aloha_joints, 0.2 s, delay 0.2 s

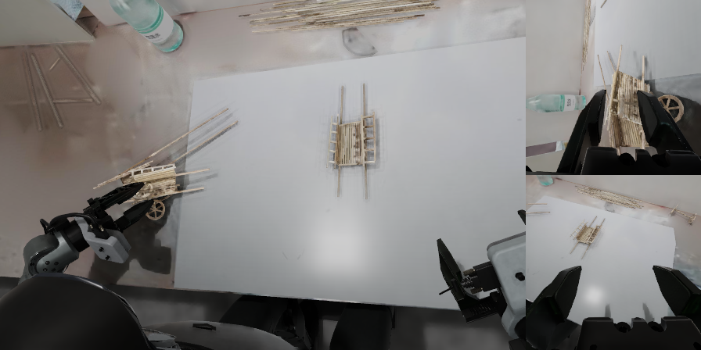R joints 10 -38 -68 -50 14 74 85, 175 -275 179, 74 33 -58, 40 -92 -1, 82. L joints 14 48 29 0 8 -52 -50, 212 224 79, 63 -61 -49, -62 0 -79, 35. Camera 145 -187 685, 16 31 -94, 7 -95 -30
[0.253, 0.835, 0.498, 0.001, 0.141, -0.900, -0.878, 0.43, 0.169, -0.656, -1.187, -0.866, 0.250, 1.288, 1.476, 1.00]

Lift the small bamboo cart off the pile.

[0.238, 0.842, 0.479, -0.001, 0.140, -0.885, -0.885, 0.00, 0.169, -0.656, -1.187, -0.866, 0.250, 1.288, 1.476, 1.00]
